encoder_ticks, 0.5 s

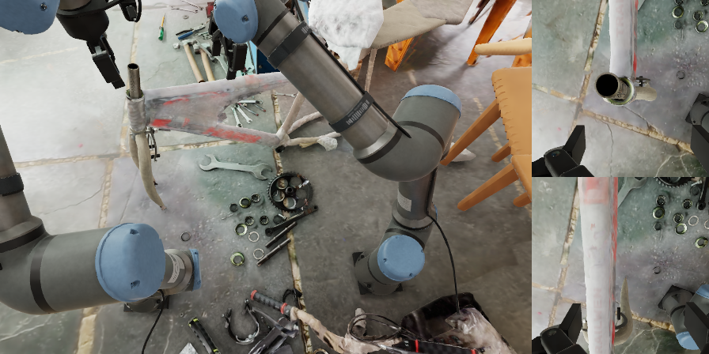R joints -37 -111 -38 -113 103 120, 426 72 541, -10 25 -96, -92 -40 0, 87. L joints -85 -81 -56 -128 92 73, 350 293 613, 10 4 -99, -93 -36 -11, 88. Camera -176 7 1078, 47 -3 -88, -7 -100 0
1630,786,1618,759,3225,3411,87,1083,1131,1411,597,3093,2879,88

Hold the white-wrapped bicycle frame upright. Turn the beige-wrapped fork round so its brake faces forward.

1626,762,1496,899,3225,3411,88,942,977,1492,500,3251,2709,88
